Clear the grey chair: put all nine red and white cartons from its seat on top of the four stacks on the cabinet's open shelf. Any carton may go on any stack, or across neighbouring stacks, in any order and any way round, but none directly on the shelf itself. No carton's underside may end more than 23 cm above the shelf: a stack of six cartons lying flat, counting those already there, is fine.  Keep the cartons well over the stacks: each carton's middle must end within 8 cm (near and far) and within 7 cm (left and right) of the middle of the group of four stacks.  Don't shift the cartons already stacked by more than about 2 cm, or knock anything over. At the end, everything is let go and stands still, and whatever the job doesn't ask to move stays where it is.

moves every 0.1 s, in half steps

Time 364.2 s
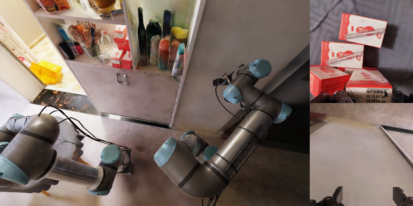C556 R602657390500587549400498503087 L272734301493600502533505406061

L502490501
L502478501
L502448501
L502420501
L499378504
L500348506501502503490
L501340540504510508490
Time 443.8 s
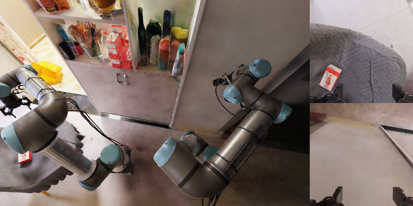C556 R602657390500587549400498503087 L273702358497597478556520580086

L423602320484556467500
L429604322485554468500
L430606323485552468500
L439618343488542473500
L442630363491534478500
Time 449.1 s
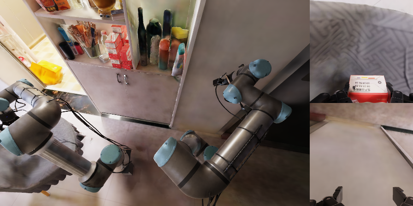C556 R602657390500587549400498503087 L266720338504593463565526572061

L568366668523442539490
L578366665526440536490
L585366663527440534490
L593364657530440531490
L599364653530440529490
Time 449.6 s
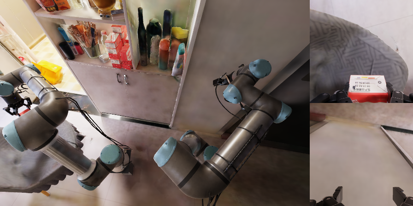C556 R602657390500587549400498503087 L277701363495597475535525590061

L607364647532440525490
L613364641532440523490
L621364635534438520490
L628364629534438518490
L634364623535438514490
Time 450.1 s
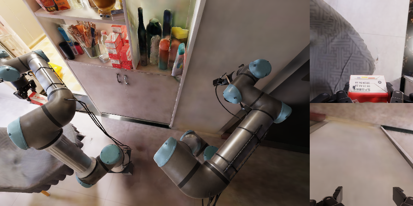C556 R602657390500587549400498503087 L294681384490599488501512599061

L640364616537438510490
L645364608538438506490
L650362601539438503490
L657362592539438498490
L661362585539438496490
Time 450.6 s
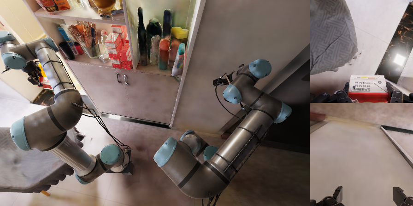C556 R602657390500587549400498503087 L313663399487599502472494596061

L667364575539438492490
L670364565537438489490
L674366554537438483490
L676366546538438481490
L680366535537440477490
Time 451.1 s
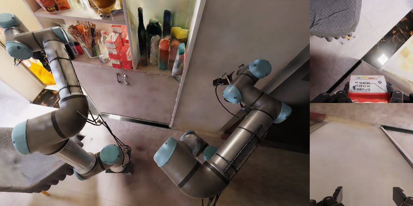C556 R602657390500587549400498503087 L340642410490598519440479577061

L681366527537440472490
L683366515535440470490
L684368504533440465490
L684368492532442460490
L685370482529442457490
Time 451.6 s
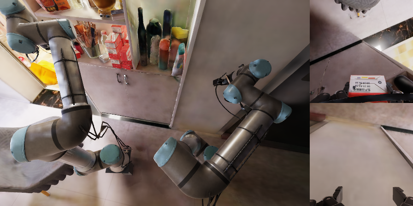C556 R602657390500587549400498503087 L367623413497594534416479550061

L684374473528444454490
L683380468526448454490
L679396475522456459490
L676414485518462464490
L670438502513472473490
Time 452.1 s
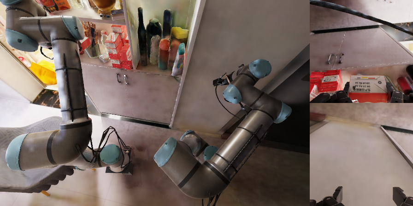C556 R602657390500587549400498503087 L395606410506589546403494524061

L665460517508482482490
L657476529506488489490
L652488538504494495490
L624494533
L598496528
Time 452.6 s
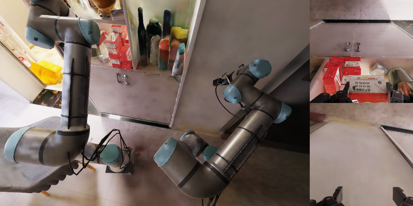C556 R602657390500587549400498503087 L416603414508587549402500518061

L566498518
L539498509
L522498505
L510498501
L506498500
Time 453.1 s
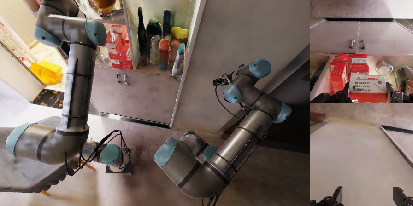C556 R602657390500587549400498503087 L423603416508587549402500518061

L503498499
hold
hold
L501496498
L501496498
L501496498
L501496498
L501496498
L501496498
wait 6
L507504511
L514506522
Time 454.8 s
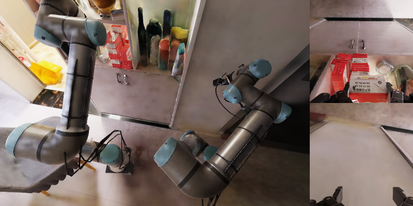C556 R602657390500587549400498503087 L424603416509586550402500518061

L526510549
L537516571
L539518593
L539518606
L532520601
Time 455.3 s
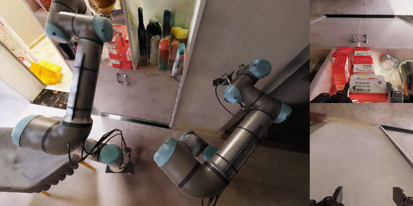C556 R602657390500587549400498503087 L428604425509586550402500518061

L527524591
L518528565
L511532544
L506528525
L504526514
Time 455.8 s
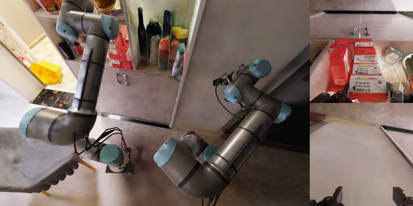C556 R602657390500587549400498503087 L431608436509586550402500518061

L501520509
L501514504
L499508502
L500506500
hold
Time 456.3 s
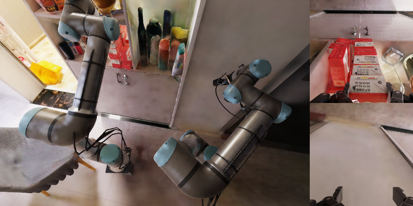C556 R602657390500587549400498503087 L431609436509586550402500518061

hold
L500504500498500499514
L500504500498500499512
L500502500498500499512
L500502500498500499512
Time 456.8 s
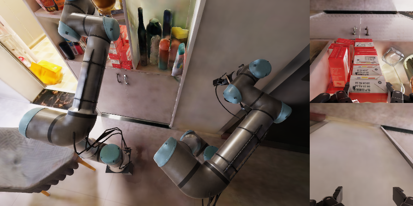C556 R602657390500587549400498503087 L431610436509586549402500518067

L499502502500500500512
hold
hold
hold
hold
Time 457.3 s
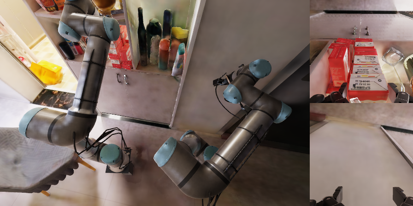C556 R602657390500587549400498503087 L432610436509586550402500518073

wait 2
L497496491
L496490482
L492476461
L489464444
L465458429
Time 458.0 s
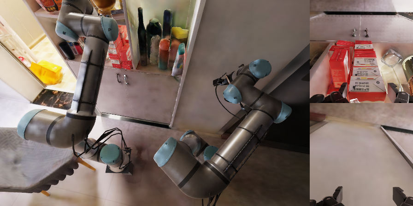C556 R602657390500587549400498503087 L430608433509587549402500518073

L442454422
L423462420514500496500
L413470420530500493500
L421480421552500490508
L432488420568500487508
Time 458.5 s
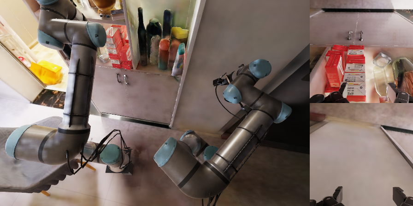C556 R602657390500587549400498503087 L420602421511580558402500518073

L446492421578500486513
L454494422585500484513
L467496434574500487510
L476496446560500491507
L485498463540500494500
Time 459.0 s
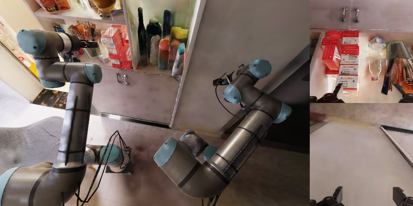C556 R602657390500587549400498503087 L413601411515551584402500517086

L493498477525500496500
L496500488513500498500
L500500494507500498500
hold
hold
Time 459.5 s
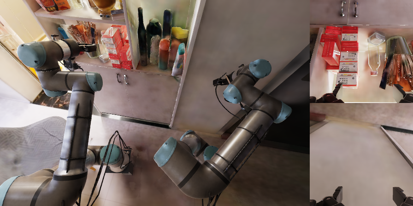C556 R602657390500587549400498503087 L412601409516544588402500517087

hold
hold
hold
hold
hold
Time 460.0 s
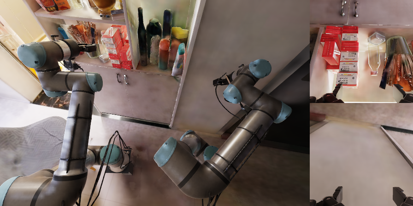C556 R602657390500587549400498503087 L412601409516544589402500517087

hold
hold
hold
hold
hold
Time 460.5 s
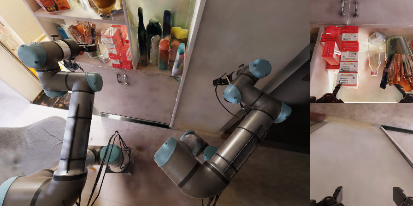C556 R602657390500587549400498503087 L413601409516544588402500517087

hold
hold
hold
hold
hold
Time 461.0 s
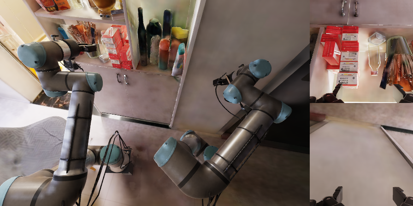C556 R602657390500587549400498503087 L413601409516544588402500517087

done
